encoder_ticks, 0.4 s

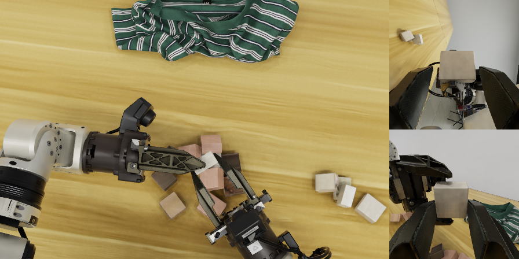R joints 10 -8 23 21 2 -50 21, 253 -10 161, 71 67 23, 65 -74 16, 29. L joints -25 19 -6 27 -38 73 -70, 255 5 165, 3 -100 -1, -24 -2 97, 49. Camera 93 -19 774, 32 5 -95, 16 -99 0
2157,1957,2310,2290,2073,1475,2291,29,1768,2267,1983,2353,1614,2873,1252,49

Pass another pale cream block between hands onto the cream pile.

2263,1839,2299,2050,2108,1693,2309,0,1802,2300,2011,2296,1607,2880,1263,50
